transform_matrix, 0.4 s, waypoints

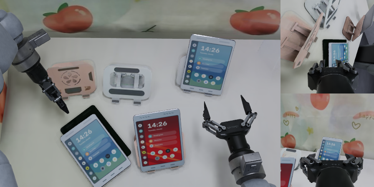R 422 -212 179, 95 16 -26, 17 -98 2, 102. L 424 247 75, -51 -44 -74, -59 -44 68, 39. Camera 94 18 1256, 30 0 -95, 0 -100 0
right matrix: 0.252 0.174 0.952 0.422 0.063 -0.985 0.163 -0.212 0.966 0.019 -0.259 0.179; gripper: 0.102
left matrix: 0.625 -0.591 -0.511 0.424 -0.780 -0.440 -0.445 0.247 0.038 0.676 -0.736 0.075; gripper: 0.039

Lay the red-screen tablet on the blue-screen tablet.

right matrix: 0.338 0.350 0.874 0.420 0.119 -0.937 0.329 -0.194 0.934 -0.007 -0.358 0.181; gripper: 0.054
left matrix: 0.627 -0.587 -0.512 0.423 -0.778 -0.443 -0.446 0.247 0.035 0.678 -0.735 0.075; gripper: 0.040
